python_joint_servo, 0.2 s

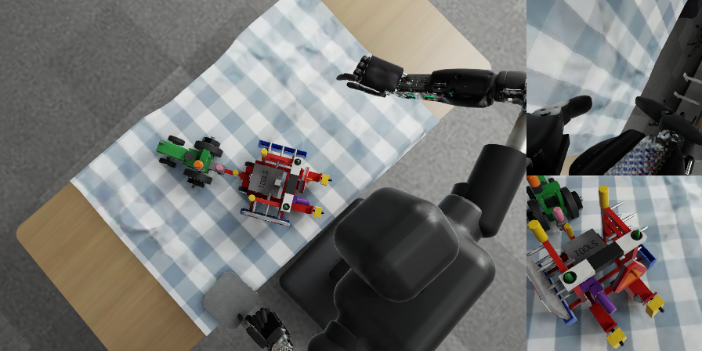R joints -54 -95 61 -100 8 11 -31, 393 -285 141, 65 32 -69, 54 44 72, 43, tips 16 17 146, -1 83 140, -2 40 81, -17 39 79, -33 39 78. L joints 29 45 -19 -113 133 -14 -10, 140 353 17, 94 34 1, 1 -1 -100, 5, tips 3 38 143, 18 69 133, 14 40 79, 28 40 75, 44 41 72. Camera 292 112 1104, 7 -7 -99, -70 -72 0
right.servo_j([-0.948, -1.654, 1.066, -1.743, 0.140, 0.198, -0.539])
right.gripper.move(0.043)
right.move_thumb(0.016, 0.017, 0.146)
right.move_index(-0.001, 0.083, 0.140)
right.move_middle(-0.002, 0.040, 0.081)
right.move_ring(-0.017, 0.039, 0.079)
right.move_little(-0.033, 0.039, 0.078)
left.servo_j([0.497, 0.778, -0.338, -1.974, 2.328, -0.249, -0.169])
left.gripper.move(0.005)
left.move_thumb(0.003, 0.038, 0.143)
left.move_index(0.018, 0.069, 0.133)
left.move_middle(0.014, 0.040, 0.079)
left.move_ring(0.028, 0.040, 0.075)
left.move_little(0.044, 0.041, 0.072)

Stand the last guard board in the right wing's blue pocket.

right.gripper.move(0.048)
right.move_thumb(0.016, 0.018, 0.146)
left.servo_j([0.543, 0.795, -0.342, -2.048, 2.231, -0.304, -0.228])
left.gripper.move(0.000)
left.move_index(0.019, 0.070, 0.133)
